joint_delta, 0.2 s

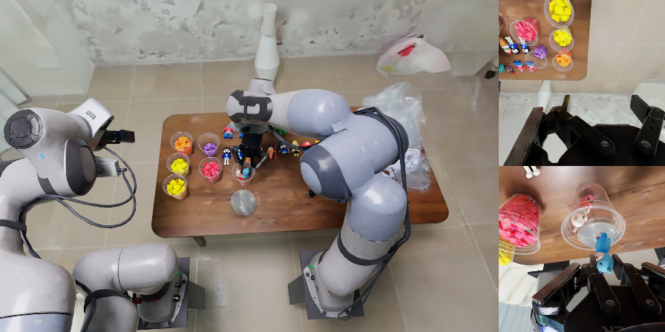R joints 34 16 -9 -120 28 104 -153, 359 -21 129, -58 19 -79, -29 -96 -2, 29. L joints 4 -62 7 -159 1 126 9, 353 362 394, 50 -2 -87, 0 100 -2, 88. Camera -117 -1 1090, 46 -3 -89, -6 -100 0

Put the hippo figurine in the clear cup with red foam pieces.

R496559508533514509486471
